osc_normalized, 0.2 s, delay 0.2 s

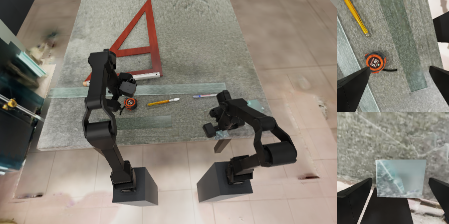R 213 -212 16, 0 0 -100, 27 -96 0, 85. L 334 232 160, -5 -12 -99, -94 33 1, 86. Camera -116 44 848, 48 -1 -88, -6 -100 -2

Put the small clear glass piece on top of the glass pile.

[-0.002, 0.000, -0.003, 0.000, 0.000, 0.000, -0.98, 0.000, 0.000, 0.000, 0.000, 0.000, 0.000, -1.00]
